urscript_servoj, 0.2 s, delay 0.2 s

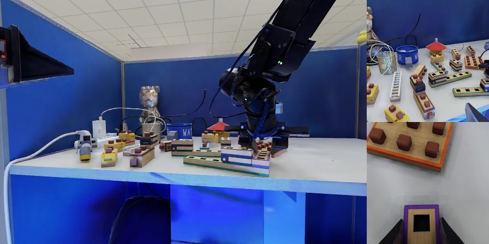R joints 28 100 49 -10 36 48, 369 -221 30, 59 -33 -74, -49 -87 0, 31. L joints -19 3 2 2 14 1, 217 190 193, 85 -53 1, -53 -85 0, 88. Camera -54 -23 124, 100 1 -4, 1 -100 -1
servoj([0.4952, 1.7390, 0.8539, -0.1776, 0.6223, 0.8407]) # right
rq_move(164) # right
servoj([-0.3235, 0.0485, 0.0420, 0.0361, 0.2468, 0.0222]) # left
rq_move(0) # left

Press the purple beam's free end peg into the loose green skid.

servoj([0.4968, 1.6668, 0.8989, -0.2973, 0.6087, 0.8395]) # right
rq_move(205) # right
